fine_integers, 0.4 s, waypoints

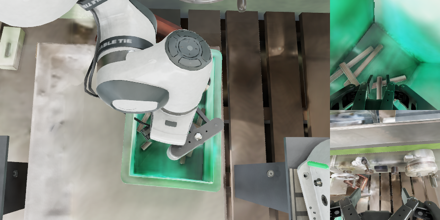R 346 -493 467, 49 2 -87, -4 -100 -4, 89. L 89 -51 31, -23 3 -97, -53 84 15, 34. Camera 1 -7 809, 18 -5 -98, 0 -100 5
34604,-49330,46691,-30060,781,-7914,8920,8913,-5099,3119,8281,-28016,-1446,3358

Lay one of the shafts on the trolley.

34604,-49331,46694,-30061,780,-7915,8920,8961,-4899,3339,8226,-28081,-1578,2
